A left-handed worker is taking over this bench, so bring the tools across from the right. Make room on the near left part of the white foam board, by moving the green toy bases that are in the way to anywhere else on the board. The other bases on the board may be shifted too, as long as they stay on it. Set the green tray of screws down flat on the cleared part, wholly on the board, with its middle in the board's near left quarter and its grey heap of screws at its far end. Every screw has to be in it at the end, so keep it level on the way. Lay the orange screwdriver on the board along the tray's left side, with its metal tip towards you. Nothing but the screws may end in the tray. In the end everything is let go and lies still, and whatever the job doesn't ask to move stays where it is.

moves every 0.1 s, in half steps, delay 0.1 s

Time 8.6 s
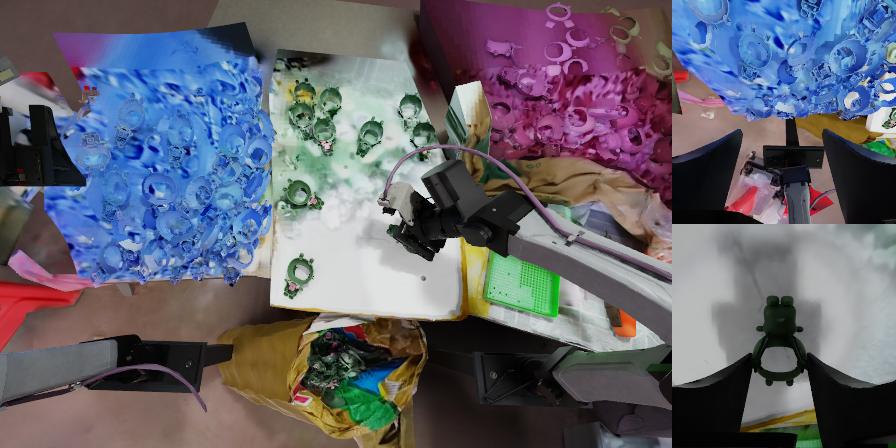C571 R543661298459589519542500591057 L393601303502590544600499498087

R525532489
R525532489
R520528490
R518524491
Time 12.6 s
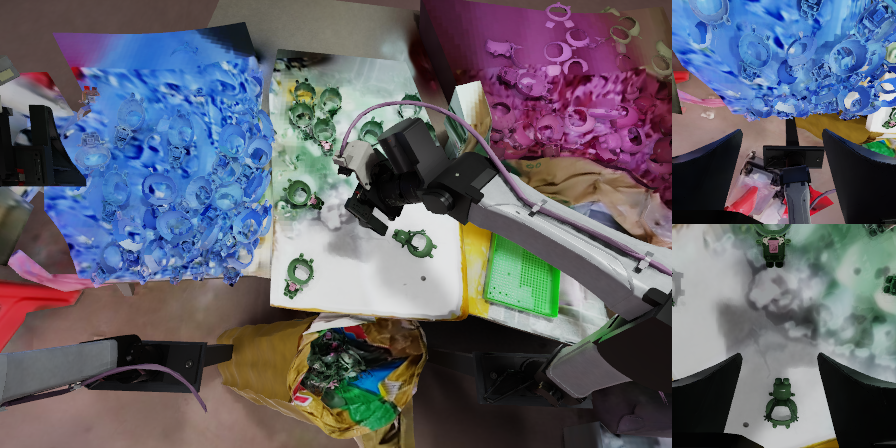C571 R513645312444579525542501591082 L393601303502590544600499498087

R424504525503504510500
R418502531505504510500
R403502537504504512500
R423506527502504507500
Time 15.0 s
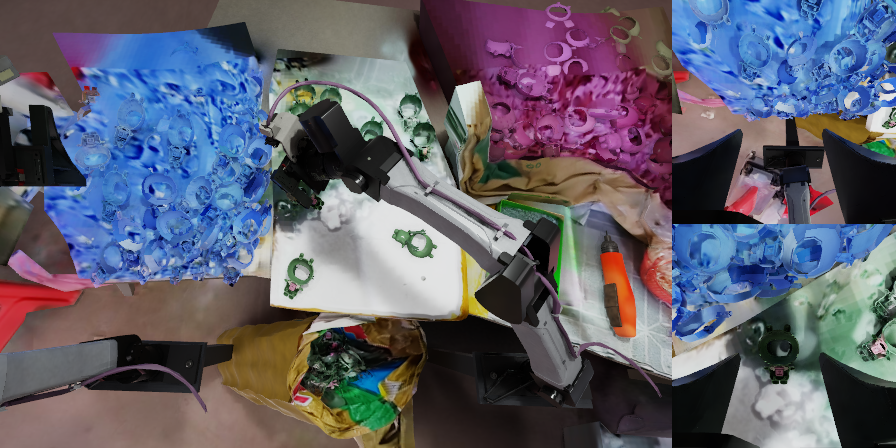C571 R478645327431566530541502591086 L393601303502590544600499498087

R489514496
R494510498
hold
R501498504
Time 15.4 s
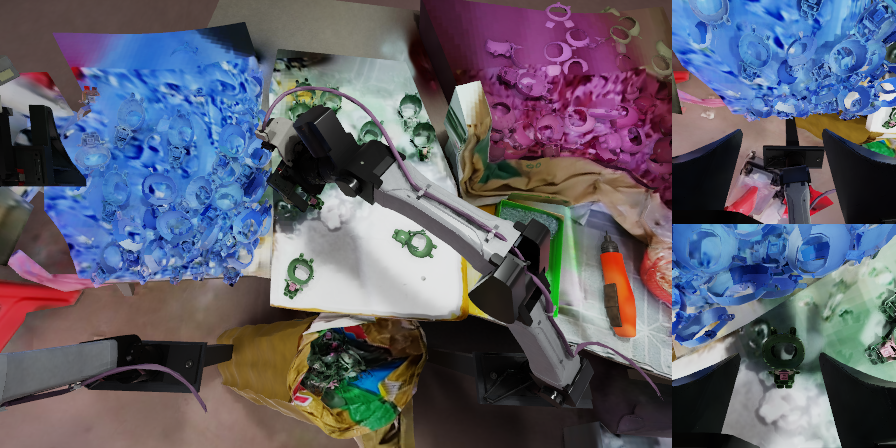C571 R477648326432567529542503591086 L393601303502590544600499498087

R501496504
R499500502
hold
R502504501
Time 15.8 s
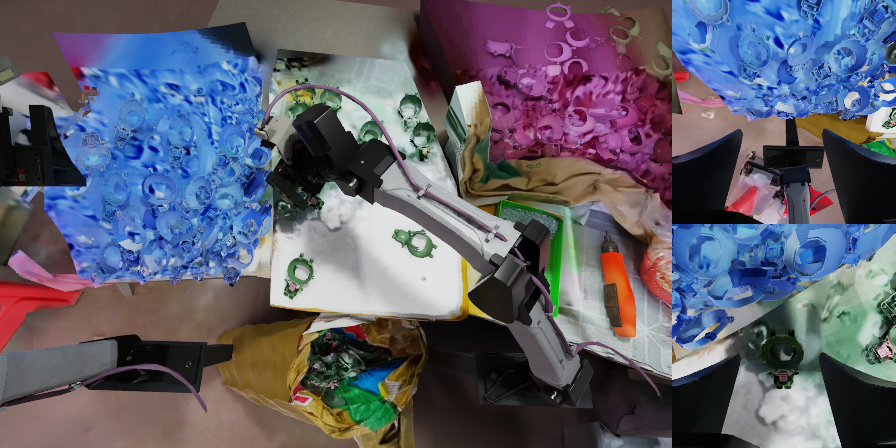C571 R476647326432567530542502591086 L393601303502590544600499498087

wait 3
R497520503
R492538506500498500500
R492556506
R497568501
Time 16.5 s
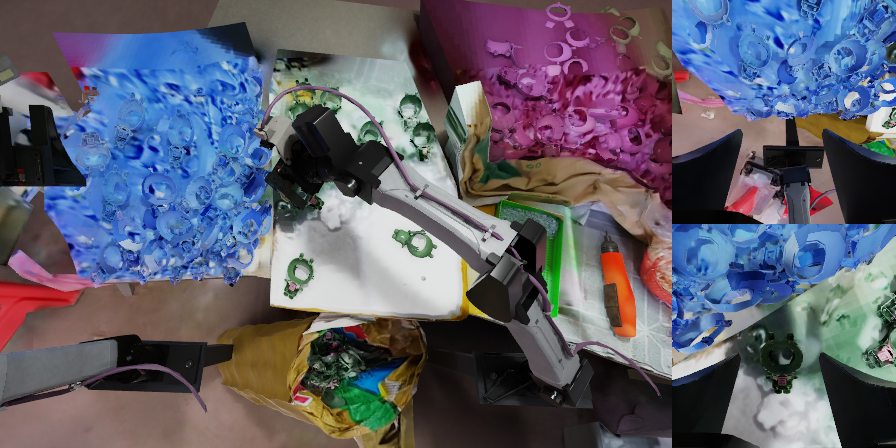C571 R475648327431565531542502591086 L393601303502590544600499498087

R503570497496498494500
R504566495496498494500
R504554495498498495500
R506548494498498495500
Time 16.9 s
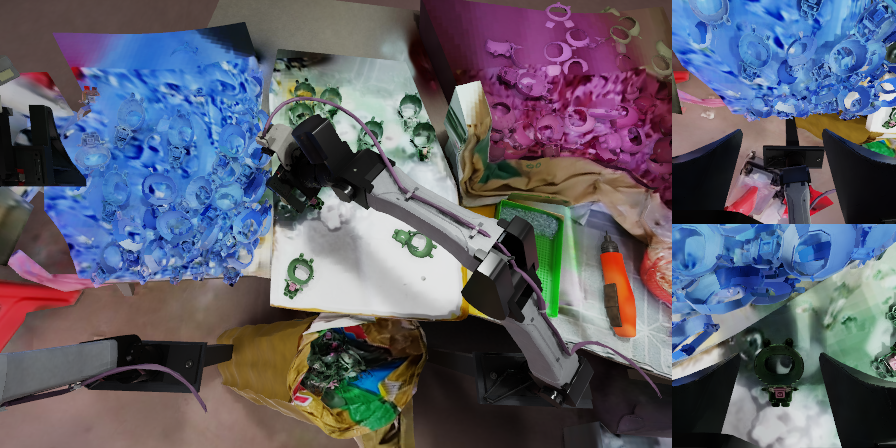C571 R474655328431565531542502591086 L393601303502590544600499498087

R506544494498498495500
R506544494498498495500
R506546494498498495500
R507548492498498495500
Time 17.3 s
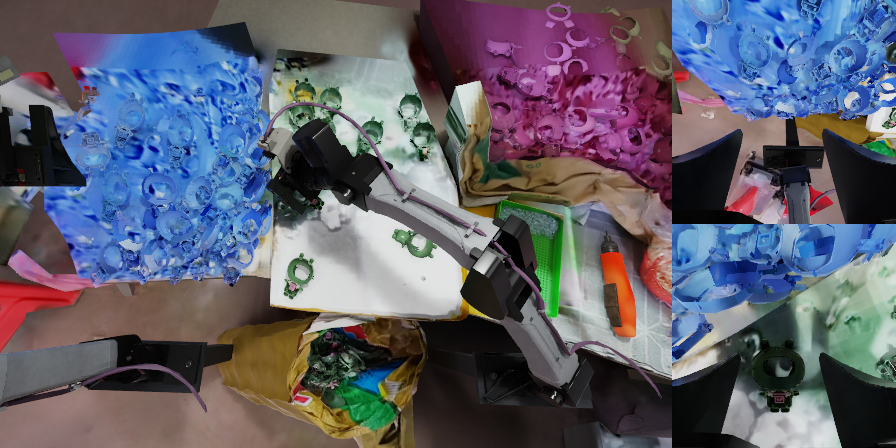C571 R474657328431565531542501591086 L393601303502590544600499498087

R507544492496496494500
R507538492496496494500
R507530492498498495500
R506522494
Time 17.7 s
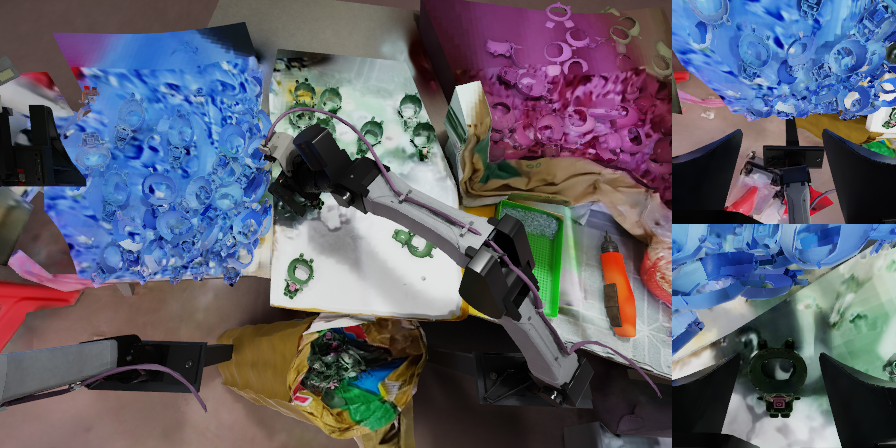C571 R474661328431566531542502591086 L393601303502590544600499498087

R506520494
R506520494
R506516494
R504510495
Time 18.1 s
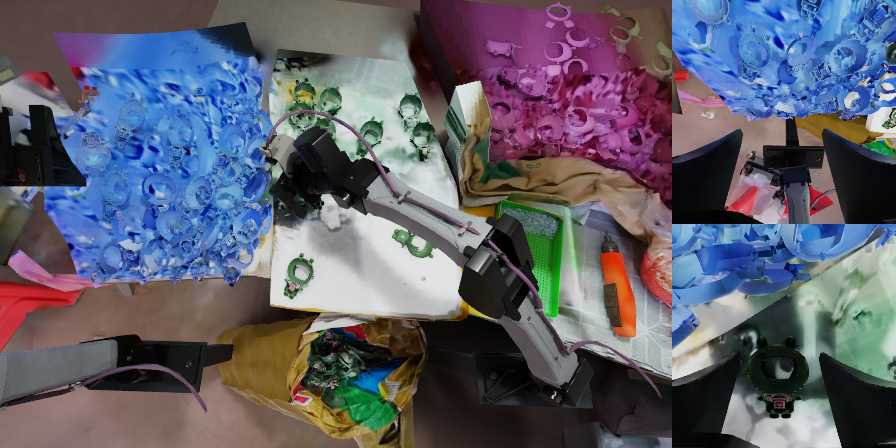C571 R475663328432567530542502591086 L393601303502590544600499498087

hold
R498494499
R497492501
R497492501
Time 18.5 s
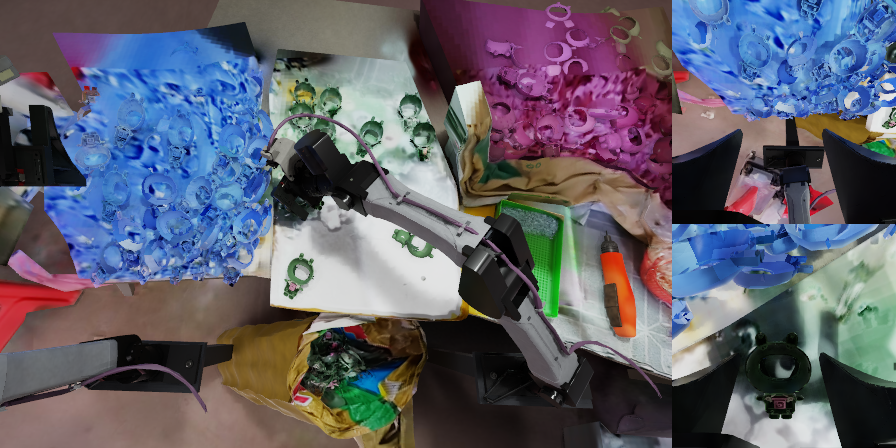C571 R475664327432567530542502591086 L393601303502590544600499498087

R497492501
R498492499
R497492501
R498494499
R498492499
R498494499
R498494499499500502460
R498494499500500500460
R498494499502500501473
R497494501502500501486
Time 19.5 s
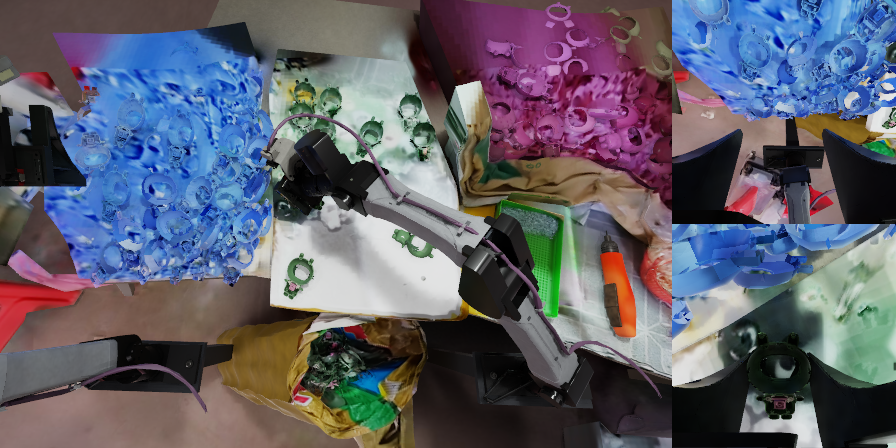C571 R475664327432567530542502591057 L393601303502590543600499498087

R498494499500500500486
R499494502499500502486
R499474502
R499456502
R499430504
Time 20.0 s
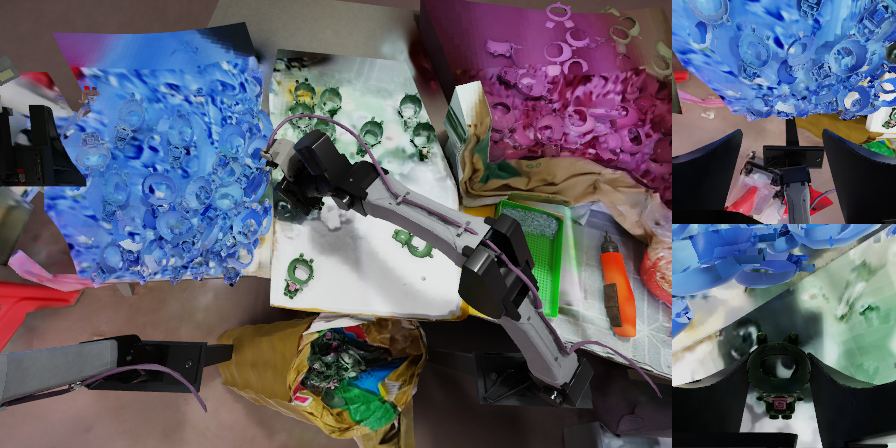C571 R476664326434569529542503591057 L393601303502590543600499498087

R493406508504500506490
R492422510506500506490
R492448510506500506490
R499480504
